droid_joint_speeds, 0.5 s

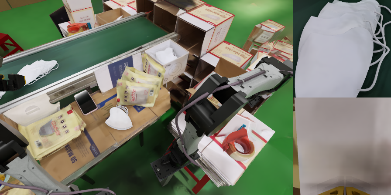R joints -88 90 82 -69 -20 -7, 70 -522 189, 36 -21 -91, -92 -24 -31, 0. L joints 20 132 136 -55 43 39, 565 289 237, 67 -48 -57, -57 -82 2, 93. Camera -111 8 726, 53 -28 -80, -47 -88 1

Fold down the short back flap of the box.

[0.08, 0.00, 0.05, -0.03, 0.09, 0.05, 1.00, 0.00, 0.00, 0.00, 0.00, 0.00, 0.00, 0.00]
